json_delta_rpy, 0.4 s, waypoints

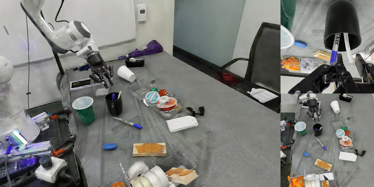R 426 31 158, 16 -66 -73, 97 25 -1, 27. Camera 246 -734 615, 34 75 -56, 89 -46 -7

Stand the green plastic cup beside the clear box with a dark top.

{"arm": {"position": {"x": -25.4, "y": -3.2, "z": 10.1}, "rotation": {"roll": 18.3, "pitch": 10.3, "yaw": 2.2}, "grip": 0.32}}
